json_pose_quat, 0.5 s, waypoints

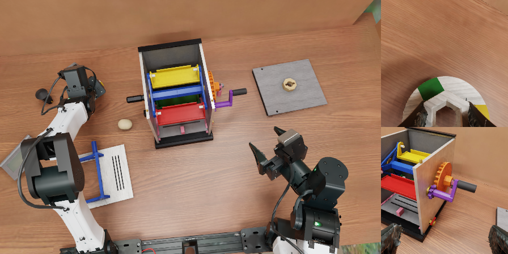R 246 -210 271, 87 41 -28, 45 -89 6, 69. L 553 312 64, 66 16 -73, 44 -87 21, 32. Camera 54 -9 947, 34 -2 -94, -9 -100 -1
{"right": {"position": [0.246, -0.210, 0.271], "rotation": [0.114, -0.774, -0.202, -0.589], "gripper": 0.069}, "left": {"position": [0.553, 0.312, 0.064], "rotation": [0.016, 0.896, 0.251, 0.366], "gripper": 0.032}}

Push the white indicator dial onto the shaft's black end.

{"right": {"position": [0.245, -0.210, 0.270], "rotation": [0.113, -0.775, -0.202, -0.589], "gripper": 0.070}, "left": {"position": [0.511, 0.286, 0.104], "rotation": [0.205, 0.860, 0.366, 0.290], "gripper": 0.000}}
